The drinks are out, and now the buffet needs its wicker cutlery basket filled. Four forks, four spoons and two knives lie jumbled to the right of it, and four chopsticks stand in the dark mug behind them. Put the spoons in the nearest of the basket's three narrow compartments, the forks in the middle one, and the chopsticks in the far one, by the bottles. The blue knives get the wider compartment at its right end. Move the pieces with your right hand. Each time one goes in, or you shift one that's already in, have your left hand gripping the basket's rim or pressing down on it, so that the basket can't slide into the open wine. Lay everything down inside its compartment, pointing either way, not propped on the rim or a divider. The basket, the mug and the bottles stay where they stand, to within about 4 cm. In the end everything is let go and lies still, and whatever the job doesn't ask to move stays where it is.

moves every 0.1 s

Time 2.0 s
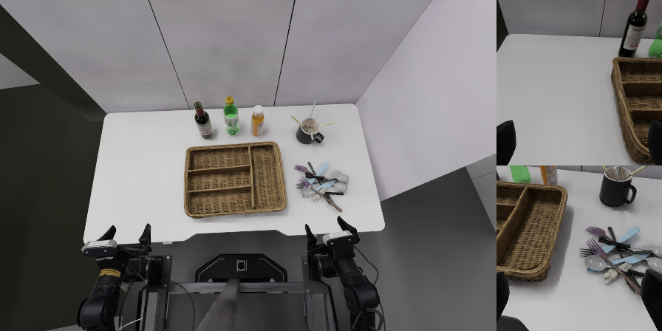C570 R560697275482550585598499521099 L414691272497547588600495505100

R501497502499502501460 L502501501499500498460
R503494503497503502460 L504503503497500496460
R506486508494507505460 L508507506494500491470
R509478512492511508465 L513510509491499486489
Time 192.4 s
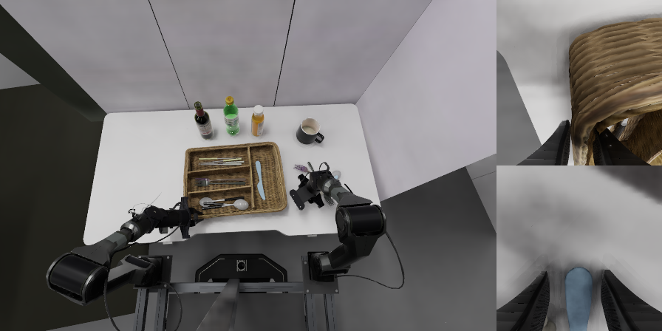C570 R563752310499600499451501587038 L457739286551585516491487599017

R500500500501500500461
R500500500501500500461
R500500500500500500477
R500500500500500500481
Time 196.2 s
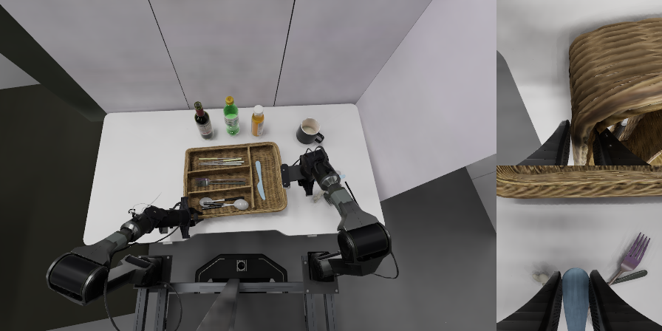C570 R552724317503600504497496600019 L457739286551585516491487599017

R485504521505526498490
R484504522505526498490
R484505521505526499490
R485505521506526499490
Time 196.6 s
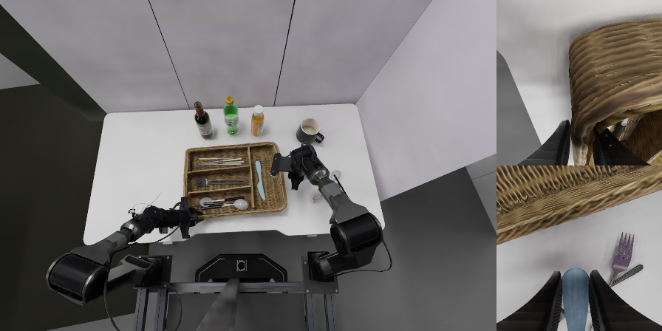C570 R547724322506600507522492597019 L457739286551585516491487599017

R485504520506526499490
R485504521506526499490
R485504521506526499490
R485504520505525500490
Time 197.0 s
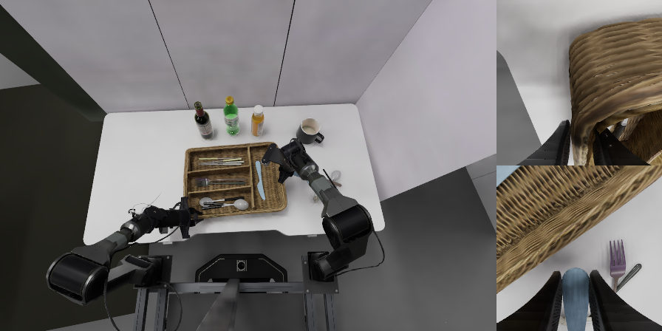C570 R540724329509599512551485584019 L457739286551585516491487599017

R485504519506525500490
R485504518505526500490
R485505518506526500490
R486505519506526500490
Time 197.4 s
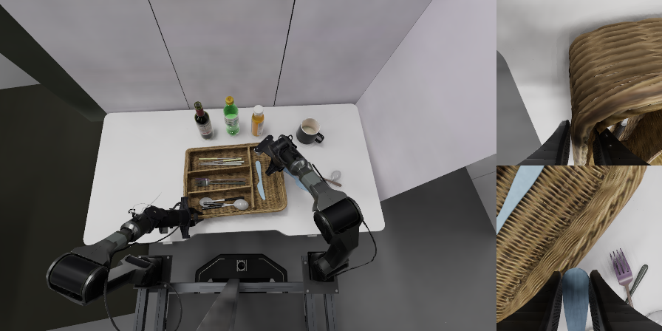C570 R533725334511598515573481565019 L457739286551585516491487599017

R486505519506525500490
R486504519506525500490
R485504518506525501490
R486504518506525501490
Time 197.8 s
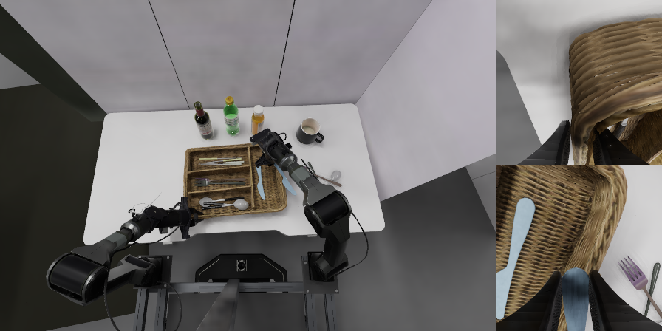C570 R527726339514597518589480541019 L457739286551585516491487599017

R487506518506525501490
R488508517506524500490
R491517514503519499490
R494524511500514497490
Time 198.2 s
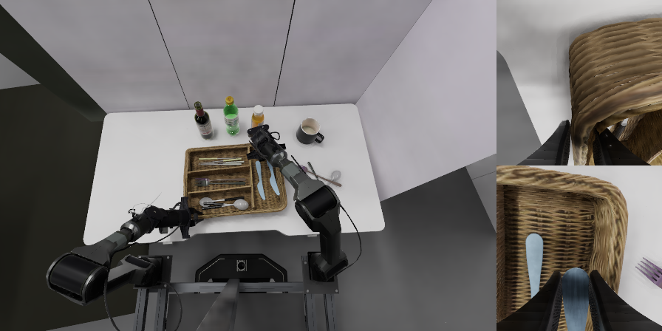C570 R522729344517597518596479517019 L457739286551585516491487599017

R498532507497509496490
R501534504497505496490
R503531503497502497490
R503520504
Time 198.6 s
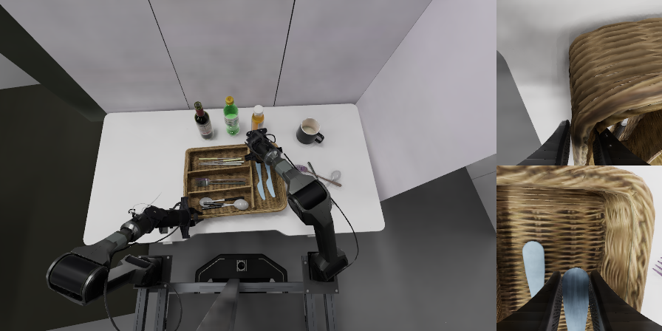C570 R521738343522597512596477513019 L457739286551585516491487599017

R503518504
R502517505
R503518504
R504519503
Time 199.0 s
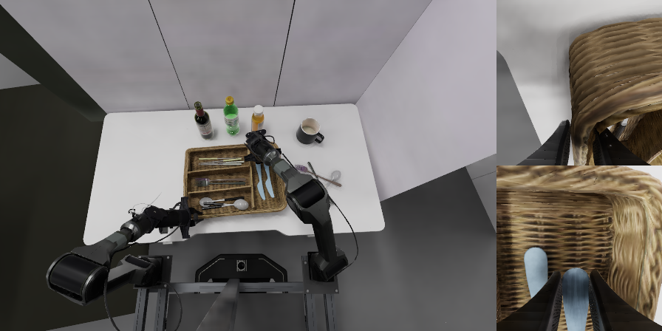C570 R520741344521597512596477514019 L457739286551585516491487599017

R505518502
R505517502
R505516502
R505516503
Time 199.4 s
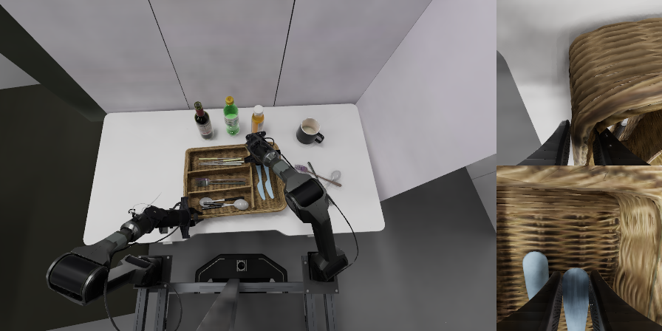C570 R520744344521597512596477514019 L457739286551585516491487599017

R505513503
R505511502
R505509502
R505508502
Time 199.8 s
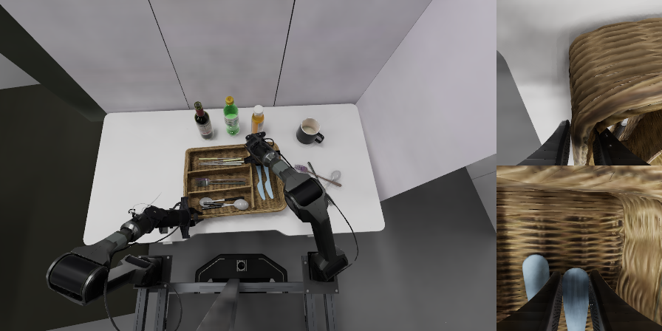C570 R520745344521597512596477514019 L457739286551585516491487599017

R505507502
R505507502
R504506501
R503504500
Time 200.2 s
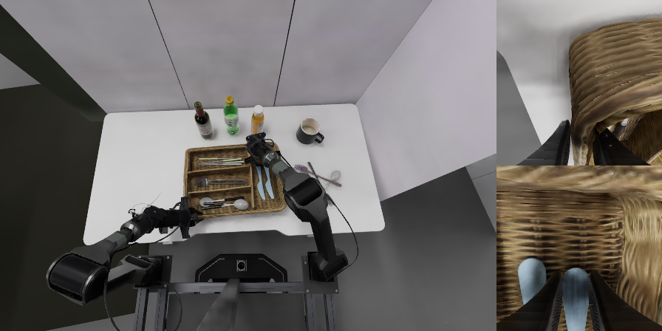C570 R521747344522597513596476514019 L457739286551585516491487599017

R501502500
hold
hold
hold
R500500500500501500514
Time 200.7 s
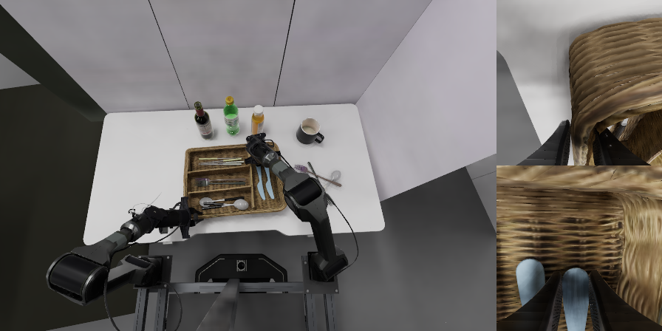C570 R521747344522597513596476514020 L457739286551585516491487599017

R500500500500501500514
R500500500500500500511
hold
hold
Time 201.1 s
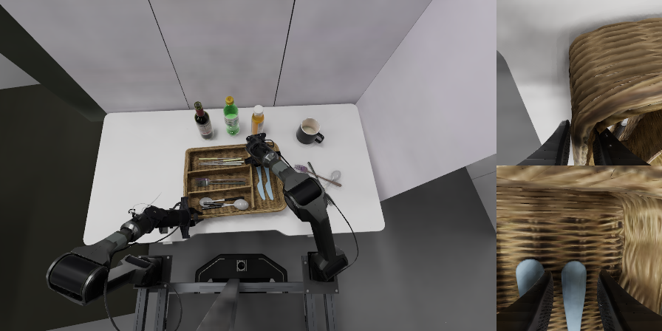C570 R521748344522597513596476513032 L457739286551585516491487599017

hold
R500495500
R500491500
R500481500
R500470501
R500459501503500501500
R500452501504500502500
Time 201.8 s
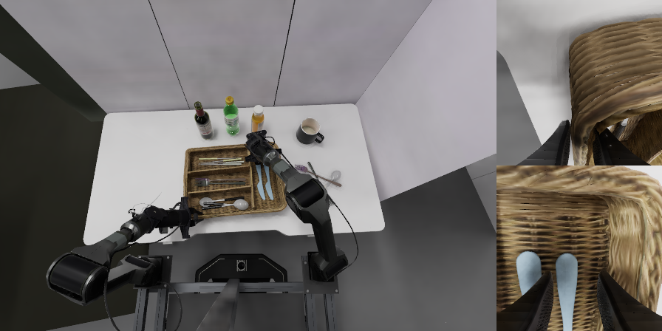C570 R522740345523596514596475513032 L457739286551585516491487599017

R505456498504497503500
R510462496503494503500
R520473492499490502500
R530484489496488501500
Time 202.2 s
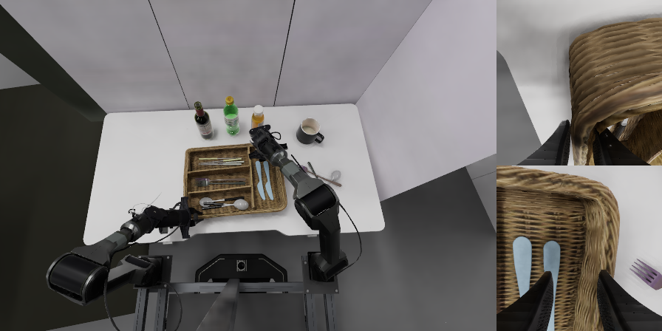C570 R524730344520596518596477518032 L457739286551585516491487599017

R536491486494485501500
R537494486494484502500
R536495487494482503500
R536495487494482503500
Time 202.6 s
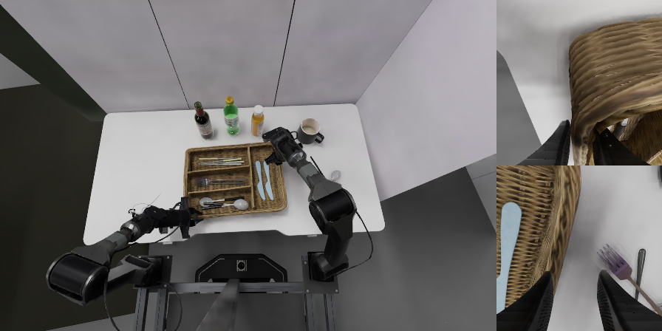C570 R538728340517598513591479536032 L457739286551585516491487599017

R535494487495482503500
R535494487495482503500
R536494487496482503500
R536495488496482504500
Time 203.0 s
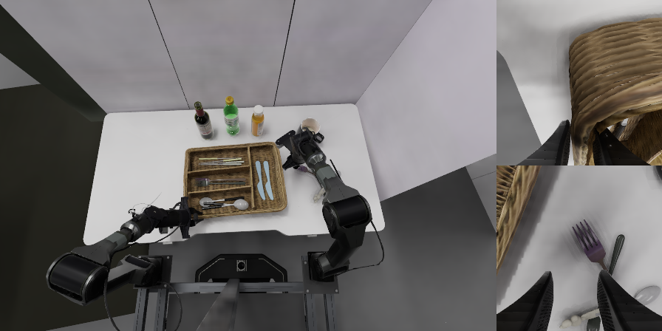C570 R553727336513599508581485557032 L457739286551585516491487599017

R536495488496482504500
R535495488496481504500
R535495487496481504500
R535495486496481504500
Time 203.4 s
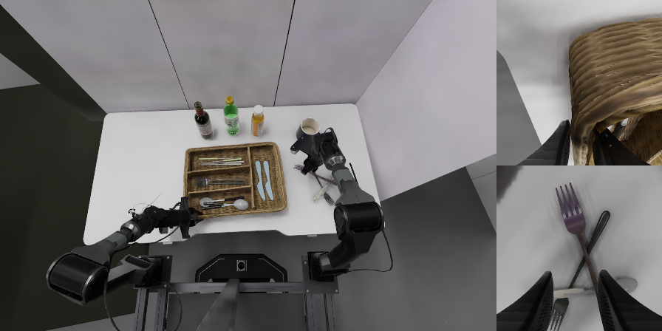C570 R565726333509599505569490571032 L457739286551585516491487599017

R522496490497488503500
R519496490497489503500
R519496490497490504500
R519496489497489504500
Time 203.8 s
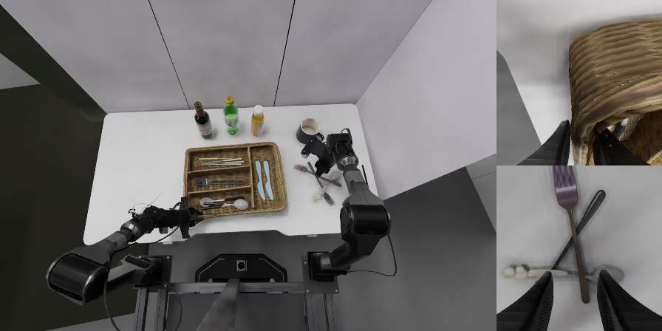C570 R574725331506600503558494581032 L457739286551585516491487599017

R513496491498492503500
R509496491498494503500
R508496492498495503500
R508497492498495503500
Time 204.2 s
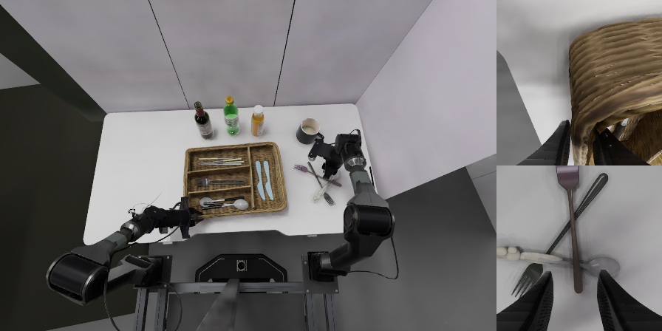C570 R580725329504600501551497586032 L457739286551585516491487599017

R507497493498495503500
R506496494499496503500
R505496494499496503500
R505496495499496503500
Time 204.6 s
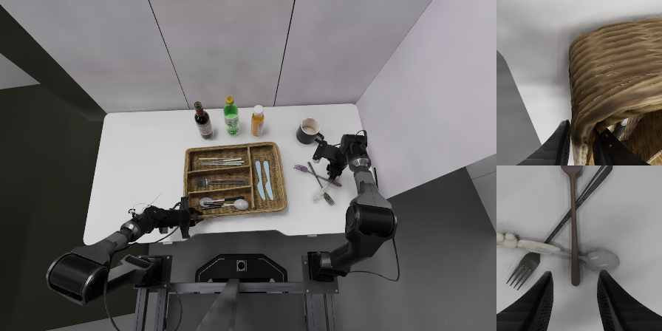C570 R583725328502600500546499589032 L457739286551585516491487599017

R504496495499497502500
R501495496
R499495498
R498495498
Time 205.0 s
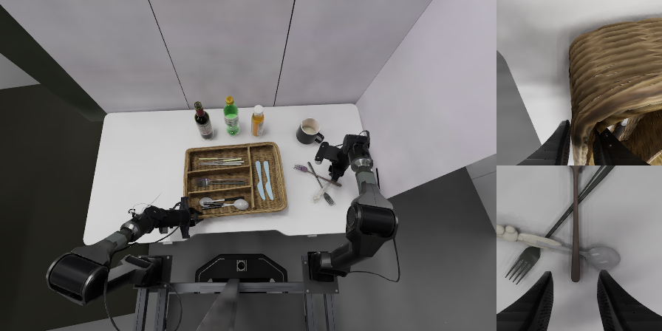C570 R585725327502600499544500590032 L457739286551585516491487599017

R498495499
R498495499
R498495499
R498496500
R499497500
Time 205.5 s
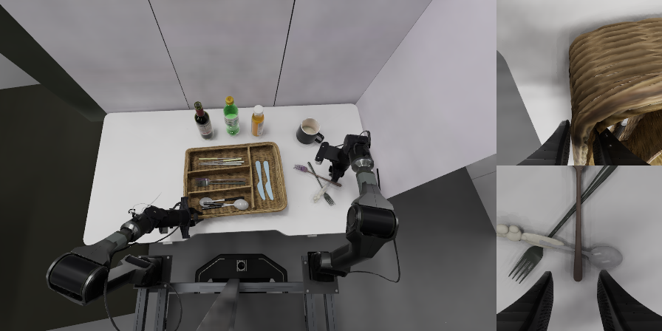C570 R584725327501600499544501590032 L457739286551585516491487599017

R499498501
hold
hold
hold
hold
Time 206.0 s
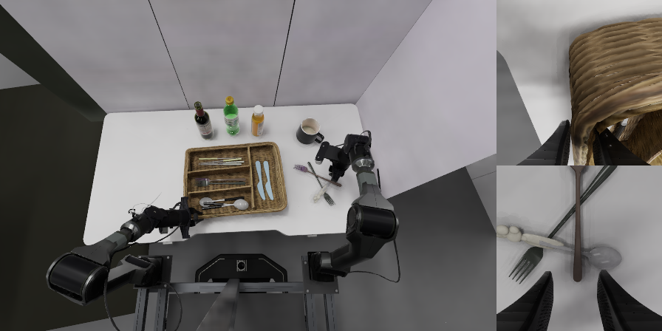C570 R584724327501600499545501590032 L457739286551585516491487599017

R500504500500500500487
R500508500500500500487
R500518500500500500494
R500528500
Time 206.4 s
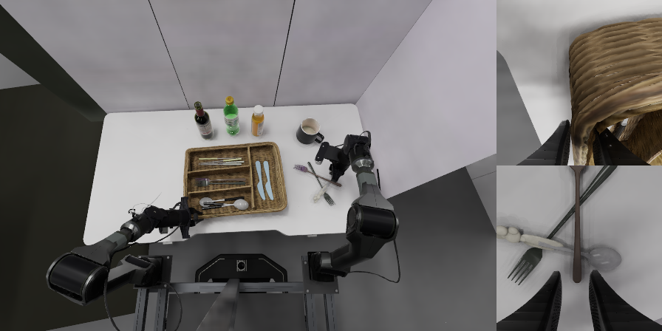C570 R584726327501600500544500590020 L457739286551585516491487599017

R500539500
R500546500
R501534500
R501532499
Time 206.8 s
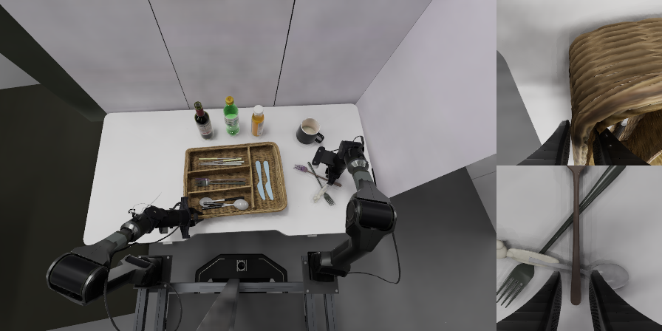C570 R584736327500600500544500590020 L457739286551585516491487599017

R501530499500500500500
R501532498
R501525498
R500521497
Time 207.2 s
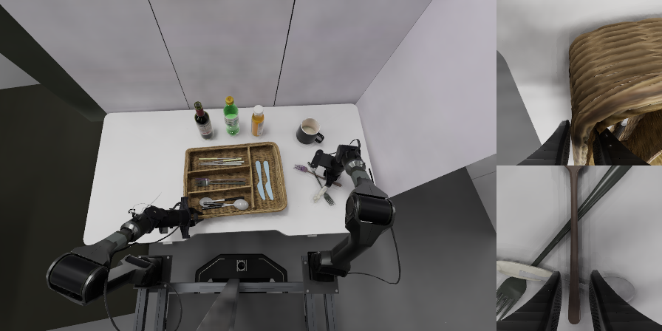C570 R584743328500600500544500590020 L457739286551585516491487599017

R500520497
R500520497
R500519497
R500518496
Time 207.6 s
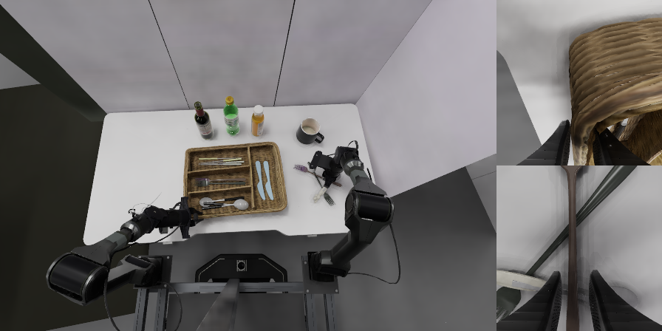C570 R584746328500600501544499590020 L457739286551585516491487599017

R500517496
R501517496
R501517496
R501514495
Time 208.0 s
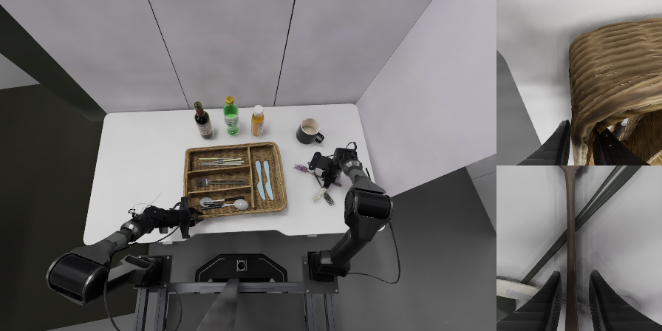C570 R584749328500600501544499590020 L457739286551585516491487599017

R500511495
R500509495
R500508495
R500508495
R500508495
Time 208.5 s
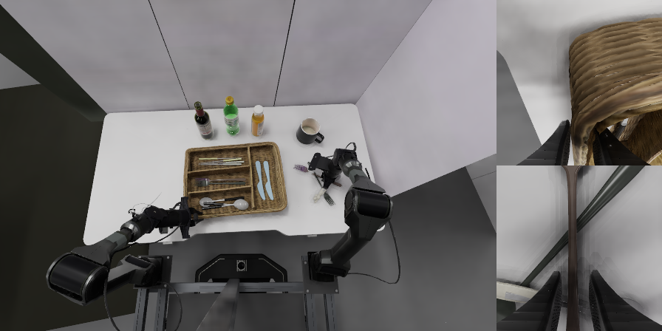C570 R584750328500600500544500590020 L457739286551585516491487599017

R500507496
R500504498
hold
hold
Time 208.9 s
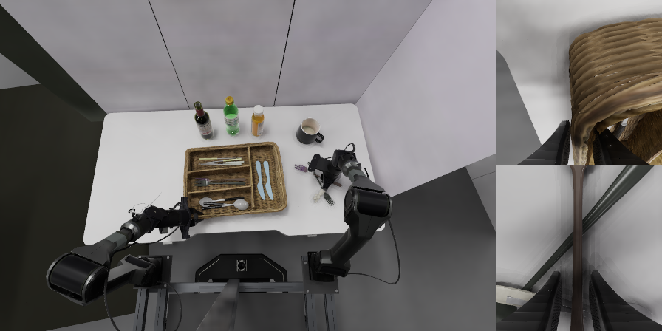C570 R584751327499600500544501590020 L457739286551585516491487599017

hold
R501500500500500499480
R500500500500500499480
R500500500500500500493
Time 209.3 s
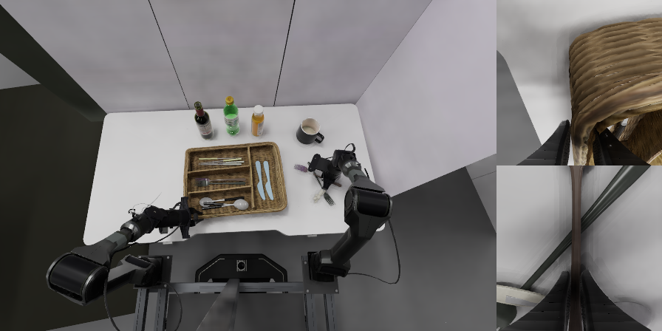C570 R584752327500600500544500590007 L457739286551585516491487599017

R500500500500500500493
R500500500500500500493
R499496500
R500492500
R500482499
R500472500
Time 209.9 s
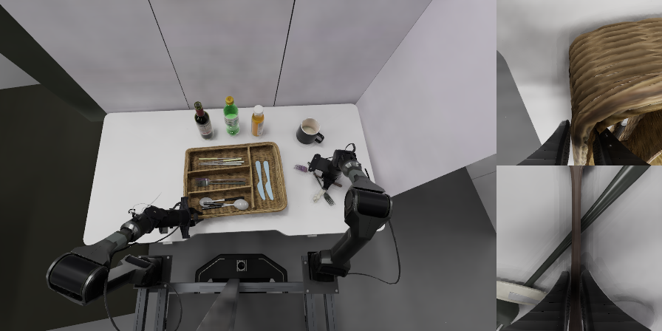C570 R584750326500600499545501589007 L457739286551585516491487599017

R500461501
R500455503
R500452503
R500451502
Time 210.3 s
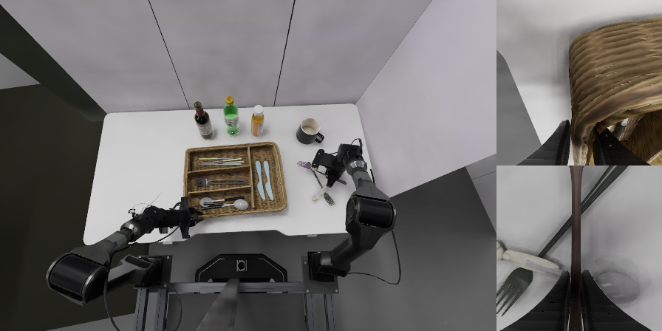C570 R585738326501600499545501589007 L457739286551585516491487599017

R499451502
R498451502
R498465501
R497479501
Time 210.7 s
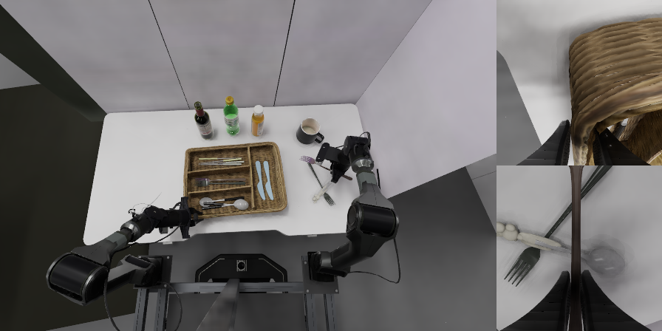C570 R585727327501600499546501589007 L457739286551585516491487599017

R497488501
R497491502
R497491503
R497491503
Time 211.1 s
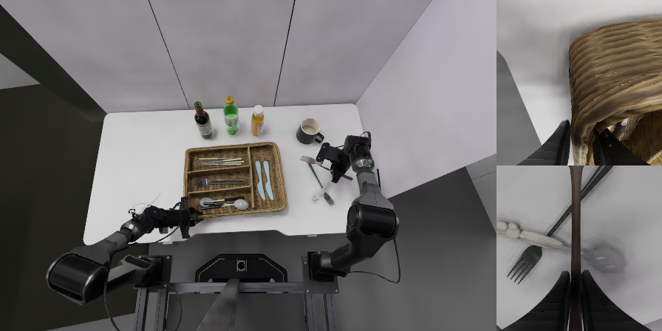C570 R585726326501600498546501589007 L457739286551585516491487599017

R497492503
R498495502
R498497501
hold
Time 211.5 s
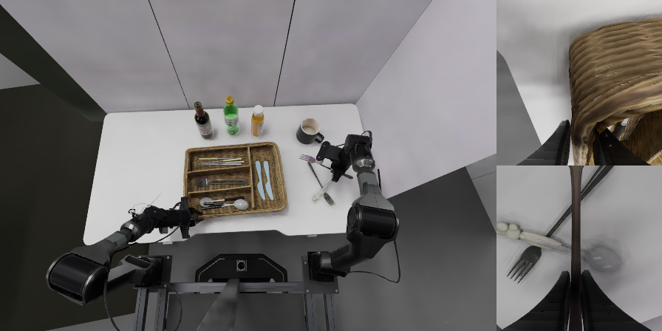C570 R585724327501600500545500589007 L457739286551585516491487599017

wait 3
R496500500
R491500500501499500493
R481501499501497501493
R473502498501495501493
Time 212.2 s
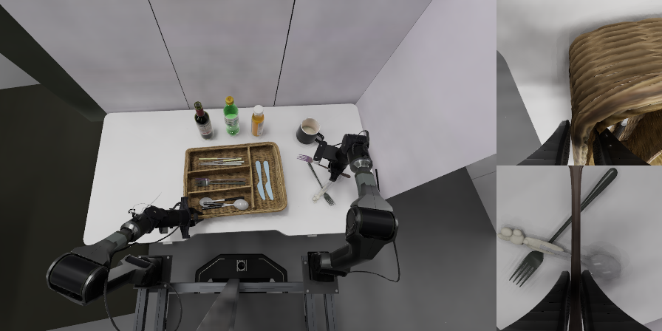C570 R581723327500600501542499591007 L457739286551585516491487599017

R465504497500494501493
R460505497500494501493
R459505498501494501493
R458505498502494501493
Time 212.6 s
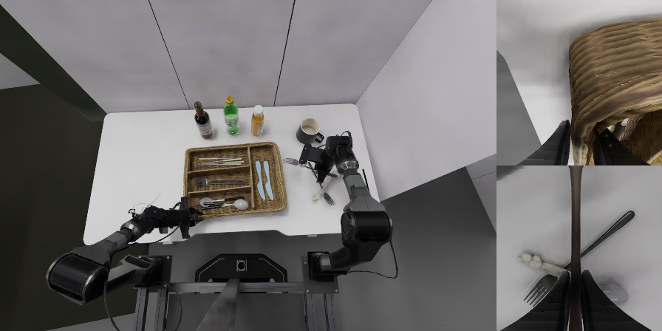C570 R567723326499600501533499594007 L457739286551585516491487599017

R458505498502494501493
R459505498502494501493
R459505499501494502493
R459505499501494502493
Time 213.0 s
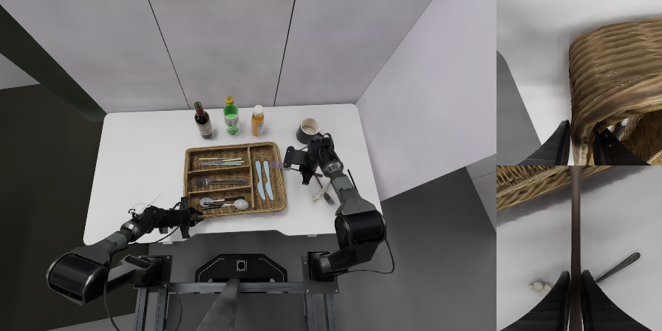C570 R553723326498600503525498597007 L457739286551585516491487599017

R458505499501494501493
R458506500502494501493
R458506502502494501493
R458506503502494501493
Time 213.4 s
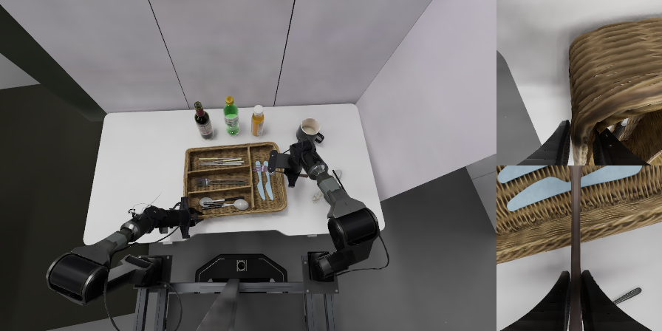C570 R539724324497600504516497599007 L457739286551585516491487599017

R457506503502494501493
R457506503502493501493
R457505503502493501493
R457505503502494501493
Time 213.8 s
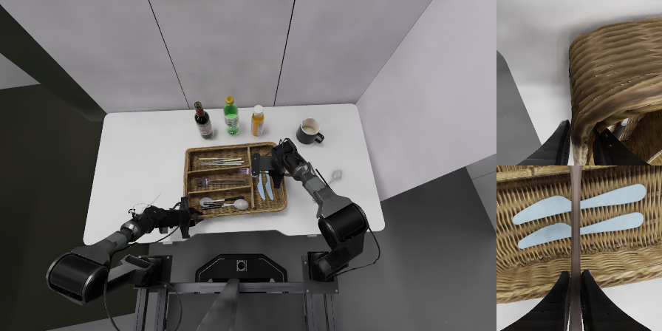C570 R525724324495600505506495600007 L457739286551585516491487599017

R457506502502494501493
R458506502502494501493
R458506502502494501493
R458506502502494501493
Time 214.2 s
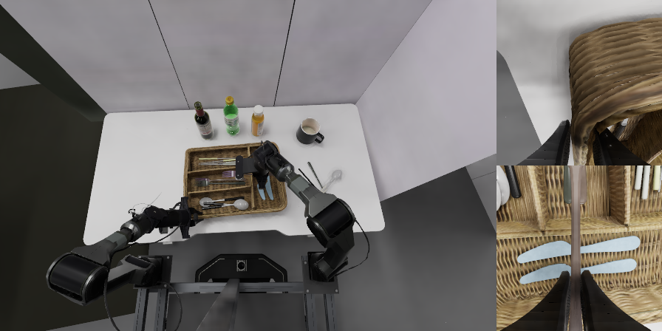C570 R510724324493599507498493600007 L457739286551585516491487599017

R458506501502494500493
R459506500501493500493
R459506501501493500493
R460506500501493499493
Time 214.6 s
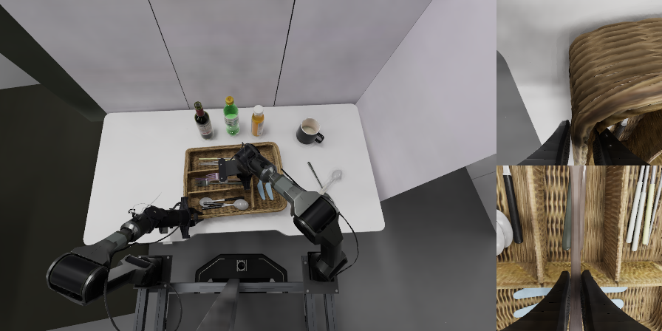C570 R495725324490599509489490599007 L457739286551585516491487599017

R463509500501494499493
R465512500501494498493
R474520501500496497493
R481527501499497496493
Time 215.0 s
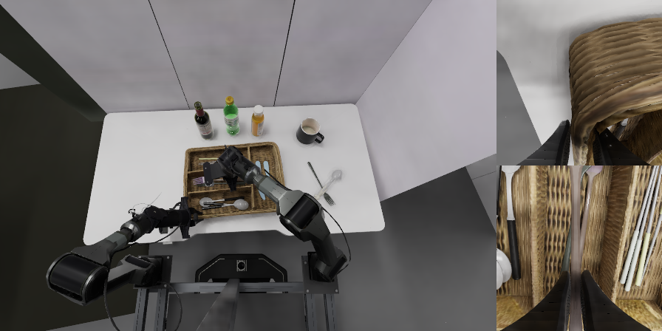C570 R484727323489599509482489598007 L457739286551585516491487599017

R492534502498499496493
R499535503498500496493
R501532503499501497493
R501523504
